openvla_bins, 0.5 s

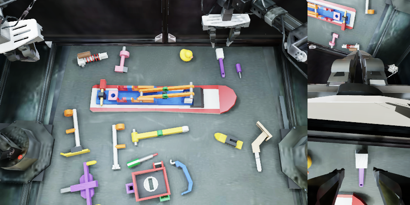R 239 -211 911, 5 54 84, 100 -6 -2, 43. L -307 -116 658, 16 17 97, -96 27 12, 0. Camera 849, -4 -35 -94

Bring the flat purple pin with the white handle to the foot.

128 131 133 128 128 128 177 128 128 128 128 128 128 0
